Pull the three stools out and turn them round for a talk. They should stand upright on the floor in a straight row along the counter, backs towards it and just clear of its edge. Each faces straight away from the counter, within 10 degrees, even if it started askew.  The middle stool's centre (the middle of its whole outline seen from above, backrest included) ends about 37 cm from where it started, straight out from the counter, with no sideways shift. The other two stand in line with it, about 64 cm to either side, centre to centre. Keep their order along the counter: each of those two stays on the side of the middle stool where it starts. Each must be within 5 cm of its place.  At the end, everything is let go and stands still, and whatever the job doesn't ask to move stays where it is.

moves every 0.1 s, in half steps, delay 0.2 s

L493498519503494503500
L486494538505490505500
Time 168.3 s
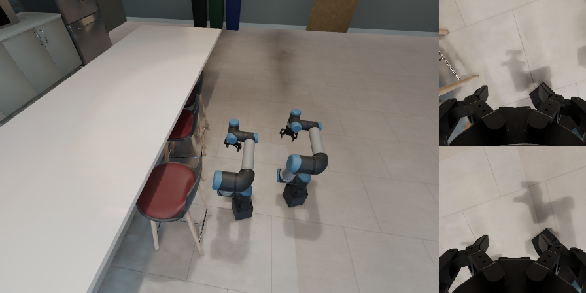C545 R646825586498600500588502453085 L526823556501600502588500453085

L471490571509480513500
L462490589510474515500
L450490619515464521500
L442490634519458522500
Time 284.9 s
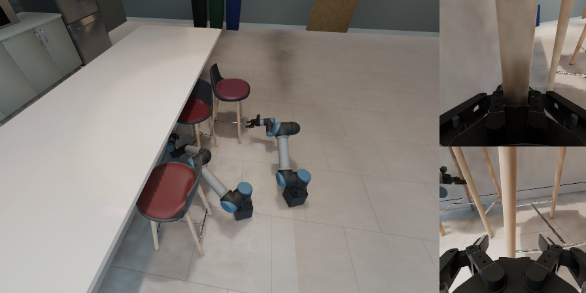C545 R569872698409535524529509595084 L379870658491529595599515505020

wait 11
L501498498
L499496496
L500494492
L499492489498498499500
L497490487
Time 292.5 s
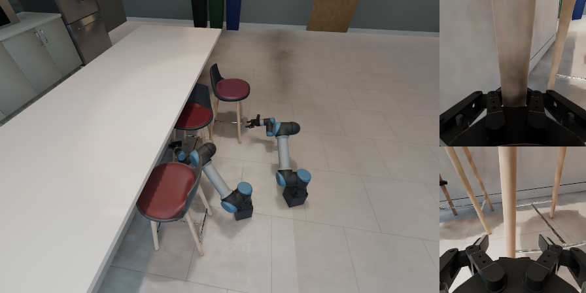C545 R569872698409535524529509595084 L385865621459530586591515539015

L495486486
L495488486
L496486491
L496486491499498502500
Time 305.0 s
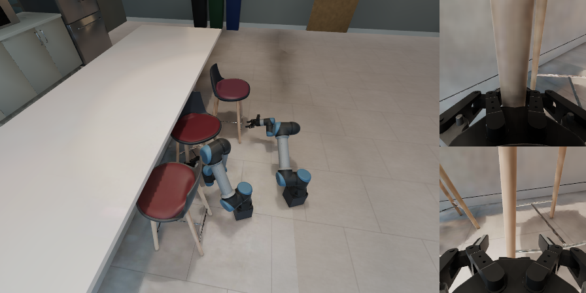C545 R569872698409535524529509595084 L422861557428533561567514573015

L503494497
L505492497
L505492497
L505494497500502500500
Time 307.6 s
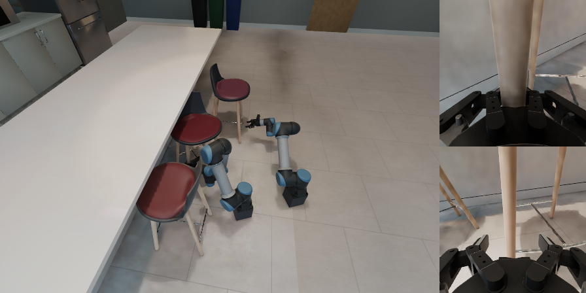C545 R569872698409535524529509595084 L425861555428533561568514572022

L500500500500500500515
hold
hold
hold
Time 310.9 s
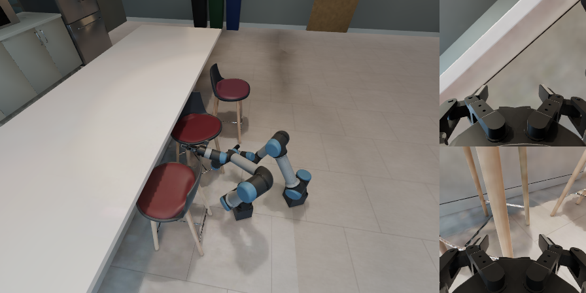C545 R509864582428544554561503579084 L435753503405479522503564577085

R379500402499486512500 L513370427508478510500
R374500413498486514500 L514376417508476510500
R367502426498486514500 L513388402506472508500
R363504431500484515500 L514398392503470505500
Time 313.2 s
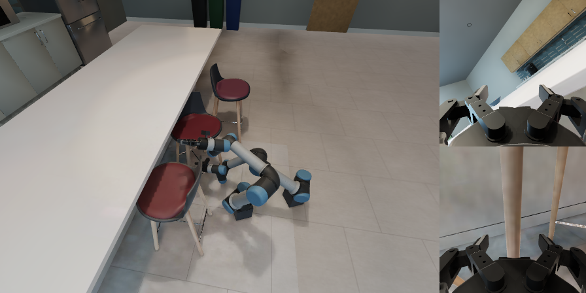C545 R436866546408524532536516592084 L440708463408467480463558573085

R449516520500502500485
R460514516500502500485
R477512510501500498472
R483510508501500498485
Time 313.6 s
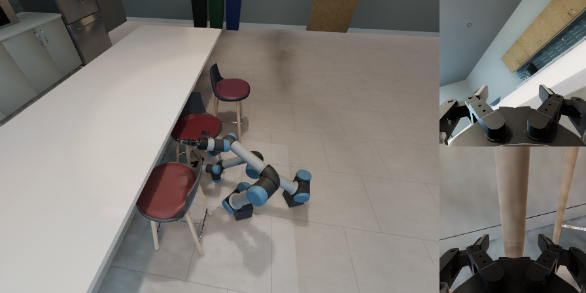C545 R425869549408524532536516592076 L440708463408467480463558573085

R493506504500500500460
R497504503500500500460
R500502500500500500462
R500502500500500500478
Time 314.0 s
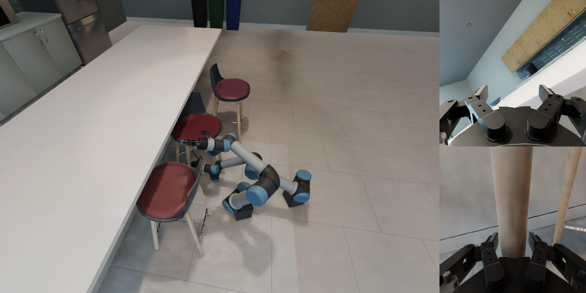C545 R422870550408524532537516592045 L440708463408467480463558573085

R499500502500500500493
hold
hold
hold
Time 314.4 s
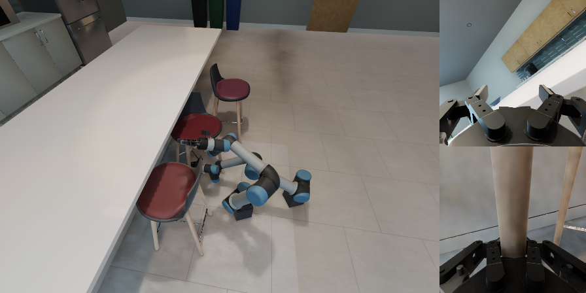C545 R422870550408524532536516592015 L440708463408467480463558573085

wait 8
R502500499
R505500497
R509500496
R510498494
R512496493
R513494491
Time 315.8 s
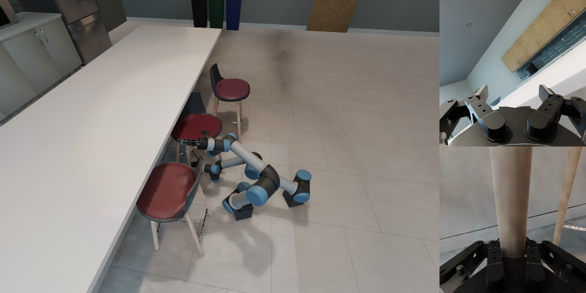C545 R423870550408524532536515592015 L440708463408467480463558573085

R513494489
R514494487
R514492487
R514490487
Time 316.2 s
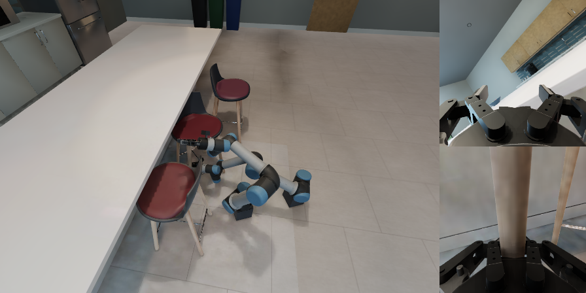C545 R425871549409524532536515592015 L440708463408467480463558573085

R512490487
R512490487
R512490485
R514488485
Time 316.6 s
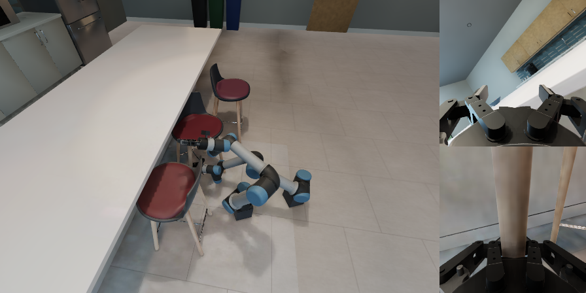C545 R427870548409525532537515592015 L440708463408467480463558573085

R514490485
R514490485500498500500
R512490485
R513490483
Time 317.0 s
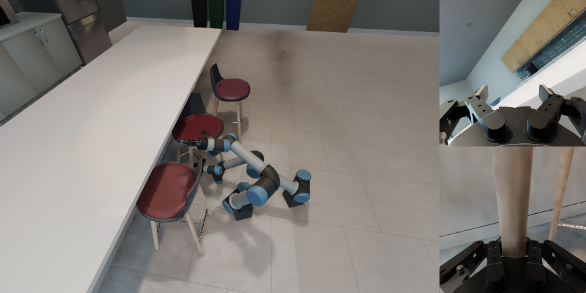C545 R429870547409525532537515592015 L440708463408467480463558573085

R514488485
R515488483
R515490483
R515488483500498500500
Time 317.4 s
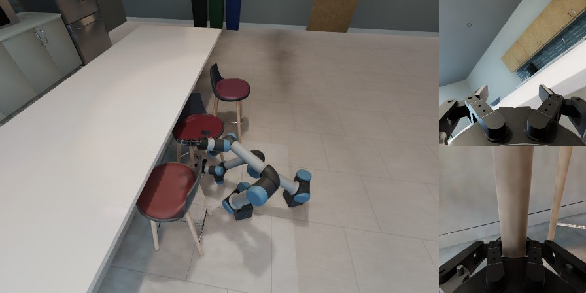C545 R432870545409525532536515592015 L440708463408467480463558573085

R515488483
R515488483
R515490483499498502500
R515490481
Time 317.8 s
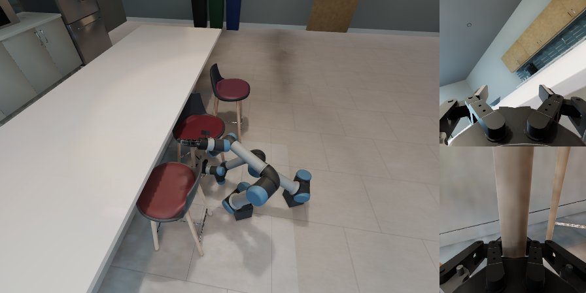C545 R434870544409526531536515592015 L440708463408467480463558573085

R515490481500496500500
R515488483
R515488483
R517488484
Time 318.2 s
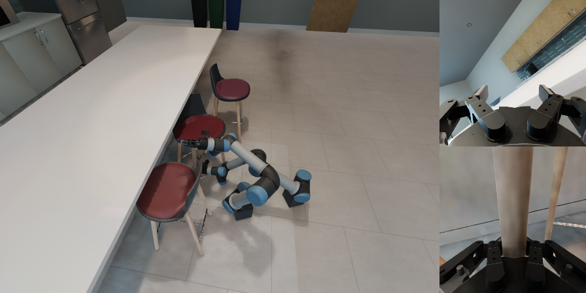C545 R437870542408526530535515593015 L440708463408467480463558573085

R517488484499498502500
R517490484
R517490484499496502500
R517490484
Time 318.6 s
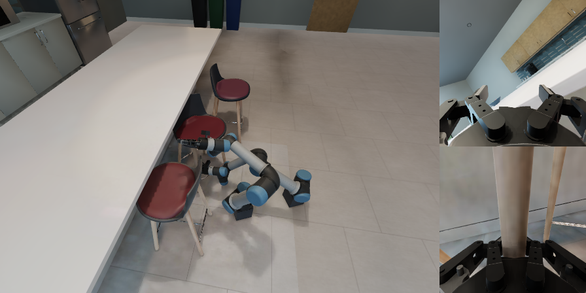C545 R440870541408527530534515593015 L440708463408467480463558573085

R517488484
R517488484500498500500
R519488484
R519488484502496501500
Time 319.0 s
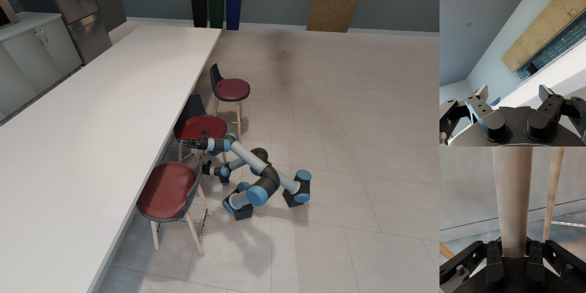C545 R443870539408527528533515593015 L440708463408467480463558573085

R519488484
R518488486
R513490489
R511490490
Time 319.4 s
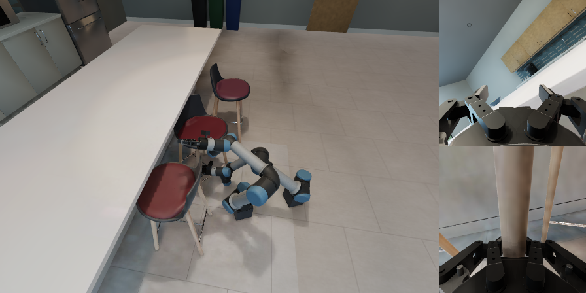C545 R446870537408527527532514594015 L440708463408467480463558573085

R511490489
R513490489499498502500
R513490489
R511490490
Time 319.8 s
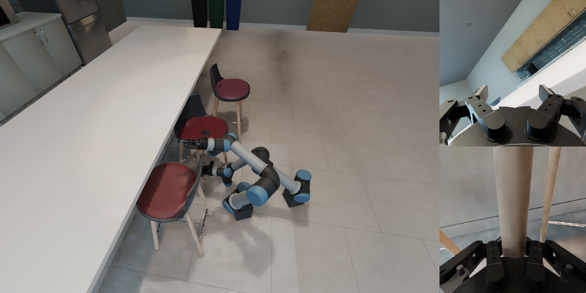C545 R448870536408527527532514594015 L440708463408467480463558573085

R511490490
R510492492
R510490492500498500500
R510488492
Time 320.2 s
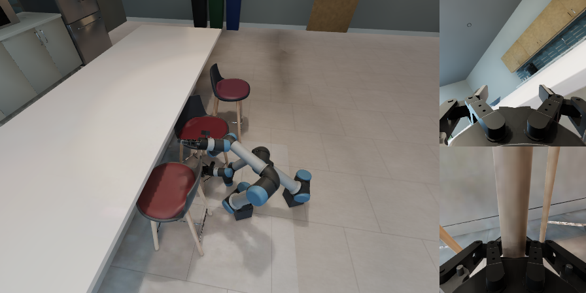C545 R450870536407527527531514594015 L440708463408467480463558573085

R508488492
R508488494
R508488494
R508488494
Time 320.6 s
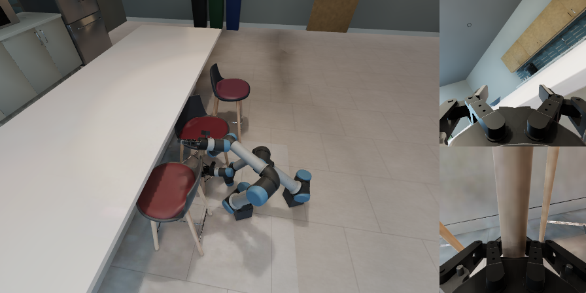C545 R451870535407528526531514594015 L440708463408467480463558573085

R505490495
R505490495
R505490495
R508490494
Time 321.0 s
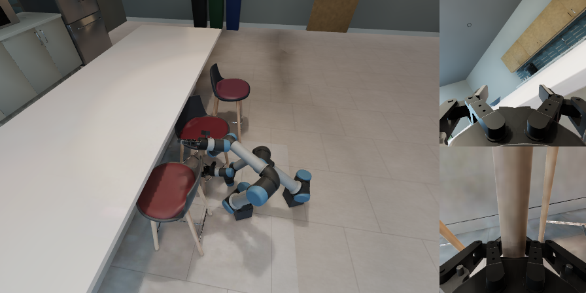C545 R452870535407528526531514594015 L440708463408467480463558573085

R508490494
R508490494
R505490495
R505492495
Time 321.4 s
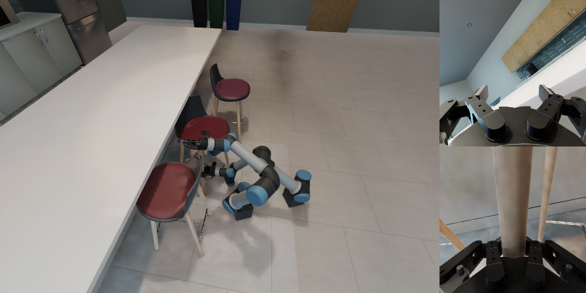C545 R453869535407528526531514594015 L440708463408467480463558573085

R505492495
R505492495
R503492495
R503492495
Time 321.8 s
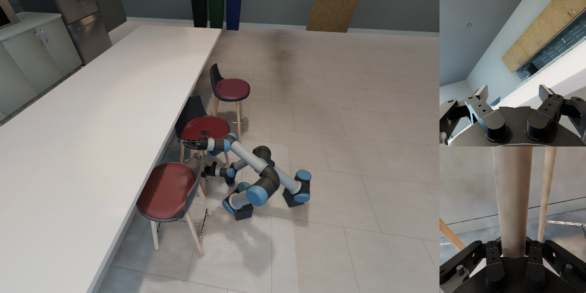C545 R454869534407527526531514594015 L440708463408467480463558573085

R503492495
R503492495
R500500500
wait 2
R502498499
R502498499
hold
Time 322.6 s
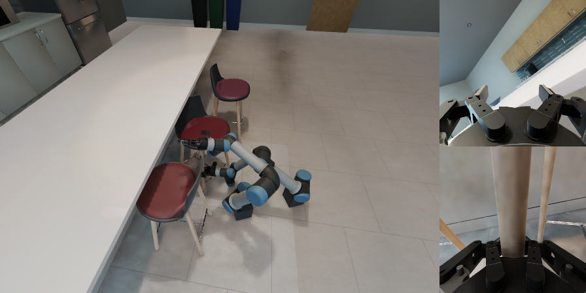C545 R454870535407527526530514594015 L440708463408467480463558573085

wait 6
R503498497
R505496497
R509496496
R512496495501498498500
R514496493
R516494494
R518494494
R520494493
